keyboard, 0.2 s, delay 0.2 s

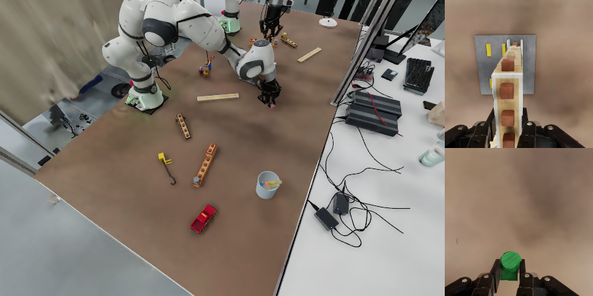R 262 776 849, 30 96 -1, 86 -26 44, 28. L 254 596 1186, -10 98 -15, 83 0 -56, 32. Camera 850, -1 82 58, 100 1 0

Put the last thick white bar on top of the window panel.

R> a9 f5 s5 i7 e3 j4 x27 L> x32
